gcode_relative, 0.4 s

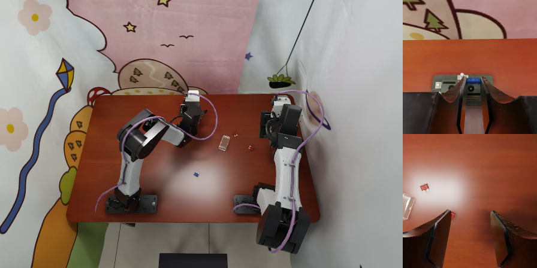R 267 -292 146, 75 -1 -66, 0 -100 0, 54. L 434 18 47, 96 -1 -27, -2 -100 -1, 18. Camera -179 -43 970, 46 2 -89, 1 -100 -2

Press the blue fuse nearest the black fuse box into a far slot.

T1 G91 G1 X-1.9 Y2.4 Z4.0 A0.2 B2.2 C2.8 S53.7
T2 G91 G1 X1.4 Y-0.9 Z5.1 A-0.6 B-0.7 C-0.1 S32.5
